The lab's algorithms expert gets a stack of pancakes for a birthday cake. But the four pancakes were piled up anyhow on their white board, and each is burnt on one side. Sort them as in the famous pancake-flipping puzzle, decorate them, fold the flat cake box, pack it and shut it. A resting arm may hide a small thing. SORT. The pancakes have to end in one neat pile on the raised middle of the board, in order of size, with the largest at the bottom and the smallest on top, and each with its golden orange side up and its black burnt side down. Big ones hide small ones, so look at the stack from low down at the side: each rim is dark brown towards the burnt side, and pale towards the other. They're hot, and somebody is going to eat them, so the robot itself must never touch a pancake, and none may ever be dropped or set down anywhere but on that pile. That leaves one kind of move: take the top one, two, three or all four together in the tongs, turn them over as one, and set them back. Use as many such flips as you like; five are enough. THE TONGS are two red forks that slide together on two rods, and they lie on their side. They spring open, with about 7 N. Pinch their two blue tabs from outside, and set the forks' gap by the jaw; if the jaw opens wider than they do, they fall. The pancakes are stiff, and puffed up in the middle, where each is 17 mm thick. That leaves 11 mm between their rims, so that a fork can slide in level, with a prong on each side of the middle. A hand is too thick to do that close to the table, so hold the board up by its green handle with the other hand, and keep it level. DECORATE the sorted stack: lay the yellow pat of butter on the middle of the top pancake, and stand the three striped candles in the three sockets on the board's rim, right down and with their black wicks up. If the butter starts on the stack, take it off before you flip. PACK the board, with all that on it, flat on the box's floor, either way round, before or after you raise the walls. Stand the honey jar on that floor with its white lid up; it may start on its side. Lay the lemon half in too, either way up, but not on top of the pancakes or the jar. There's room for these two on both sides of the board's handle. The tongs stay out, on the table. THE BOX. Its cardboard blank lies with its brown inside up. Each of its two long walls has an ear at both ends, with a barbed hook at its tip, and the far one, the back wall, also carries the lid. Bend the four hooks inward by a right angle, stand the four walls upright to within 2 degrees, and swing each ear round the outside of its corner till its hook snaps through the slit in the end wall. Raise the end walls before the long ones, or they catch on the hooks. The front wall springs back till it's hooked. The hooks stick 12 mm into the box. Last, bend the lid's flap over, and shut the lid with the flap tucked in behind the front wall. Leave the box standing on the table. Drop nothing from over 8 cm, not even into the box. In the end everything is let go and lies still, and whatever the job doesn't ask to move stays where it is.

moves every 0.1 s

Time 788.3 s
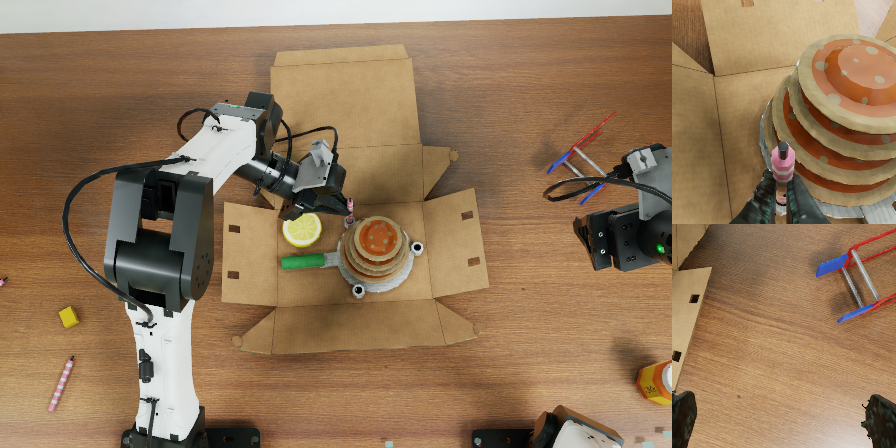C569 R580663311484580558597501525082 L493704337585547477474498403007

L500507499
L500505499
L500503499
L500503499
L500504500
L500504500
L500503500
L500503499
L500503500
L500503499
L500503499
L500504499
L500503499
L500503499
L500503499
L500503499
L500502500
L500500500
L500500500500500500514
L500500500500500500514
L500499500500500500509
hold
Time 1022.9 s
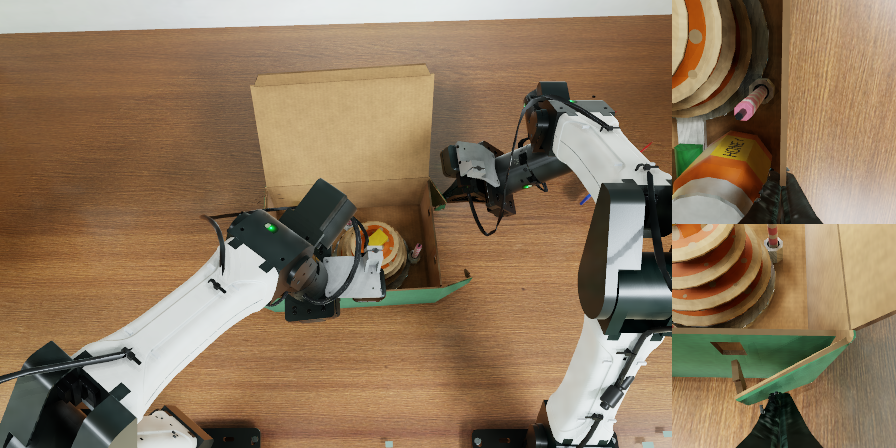C569 R539697337423564496496500600000 L486694299526597504500504400003

R497496492
R497496492
R497496492
R498496494
R494497495
R491498494
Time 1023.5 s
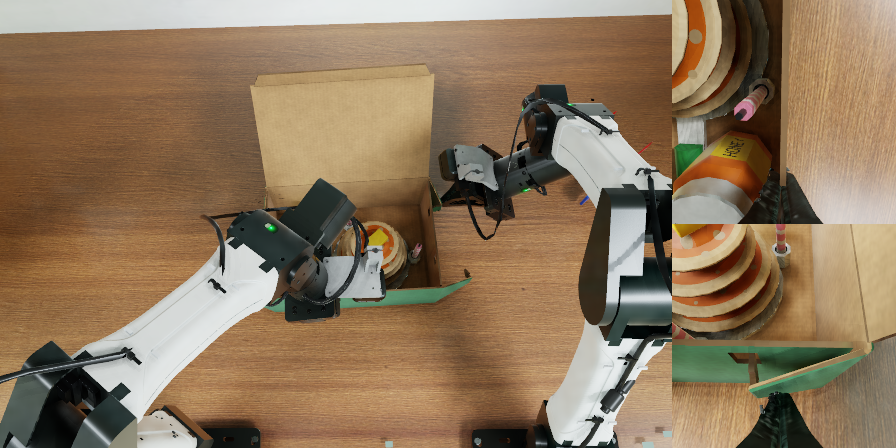C569 R538696335423564496495501600000 L486694299526597504500504400003

R492498495
R492499496500499500500
R491500496
R489500495
R488500493499498500500
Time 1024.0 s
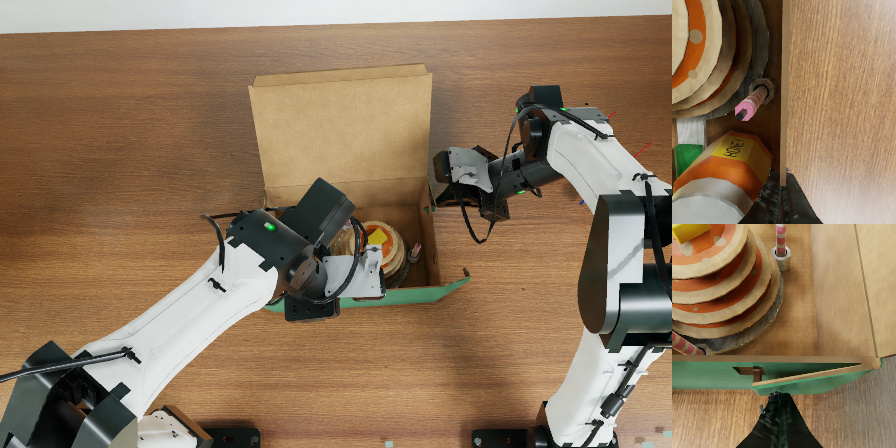C569 R537696335424565498496499600000 L486694299526597503501503400003

R486501492498497501500
R484502491498496501500
R485502491498496502500
R487502492498496502500
R491501494498498502500
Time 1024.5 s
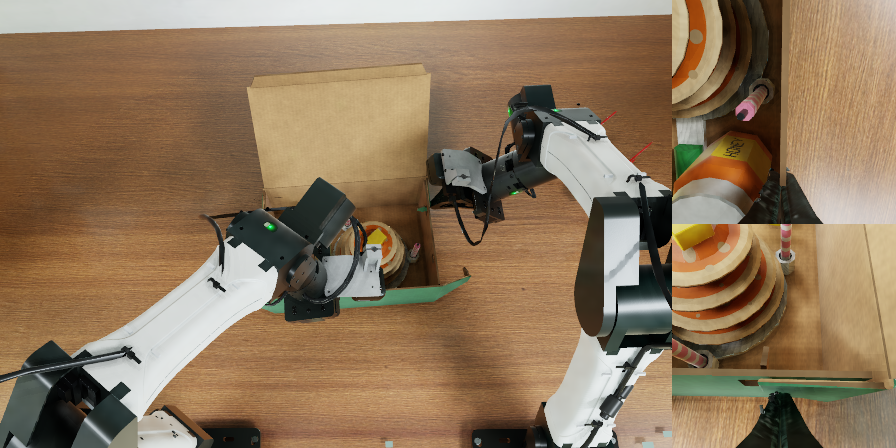C569 R535696334425566496494499600000 L486694299526597503502503400003

R491501494498498502500
R491501494498498502500
R491501494498497502500
R491501494498497502500
R491501494498498502500
R491501494498498502500
R491501494498497502500
R491501494498497502500
R491501494498497502500
R491501494498498502500
R491501494498498502500
R491501494498497502500
R491501494498497502500
R491501494498497502500
R491501494498497502500
R491501494498497502500
R491501494498498502500
R491501494498498502500
R492501494498498502500
R492501494498497502500
R492501494498497502500
R502491499501498500500 L500501501
R512481503504499499500
R518475509508499498500
R528471517511501498500
